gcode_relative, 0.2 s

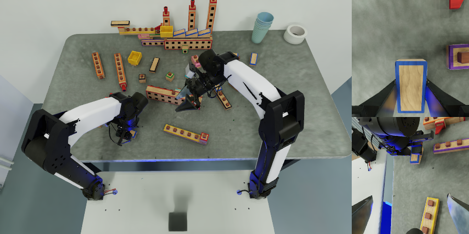R 282 -11 184, -28 77 -57, 88 -2 -47, 86. L 234 201 36, 7 22 -97, 95 -30 1, 31. Camera -125 -9 823, 48 1 -88, -1 -100 -1

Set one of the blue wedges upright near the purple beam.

T1 G91 G1 X0.0 Y0.0 Z0.0 A0.0 B0.0 C0.0 S86.4
T2 G91 G1 X0.0 Y0.0 Z0.0 A0.0 B0.0 C0.0 S0.0
